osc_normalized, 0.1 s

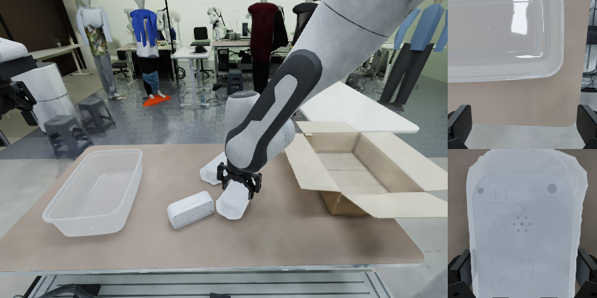R 383 -100 56, -1 1 -100, -46 -89 -1, 77. L 333 414 324, 2 0 -100, -100 -1 -2, 85. Camera -102 -39 556, 83 -3 -56, -4 -100 -1

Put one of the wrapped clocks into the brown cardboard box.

[0.045, -0.099, 0.139, -0.002, 0.001, -0.069, 0.14, 0.000, 0.000, 0.000, 0.000, 0.000, 0.000, -1.00]
